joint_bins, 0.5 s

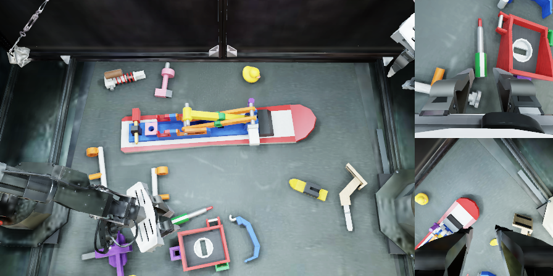R joints -58 -29 17 0 89 74, 204 -327 286, 20 9 -98, -64 -74 -20, 24. L joints -7 0 51 6 10 141, -35 109 30, -4 -48 -87, -89 -38 25, 28. Camera -127 -7 849, 35 5 -94, 3 -100 -4

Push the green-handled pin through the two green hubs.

128 128 128 128 128 128 97 128 135 127 133 122 122 118
